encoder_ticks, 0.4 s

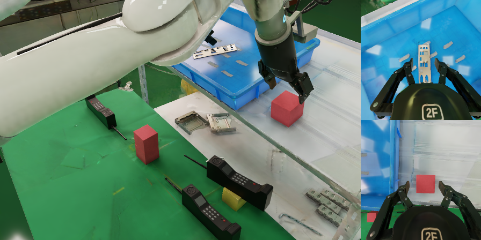R joints 146 -62 -95 35 -87 -82 95, 638 -347 360, 51 -2 -86, 0 -100 3, 85. L joints -132 77 82 -34 87 57 -73, 743 40 351, 64 -38 -67, -57 -82 -7, 64. Camera 2 -675 817, 49 59 -64, 77 -64 -1
3714,1346,965,2443,1058,1120,3134,85,548,2929,2984,1665,3035,2691,1212,64

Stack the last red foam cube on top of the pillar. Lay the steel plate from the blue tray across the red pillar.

3661,1386,955,2534,1038,1182,3201,86,604,2935,2993,1661,3051,2635,1213,63
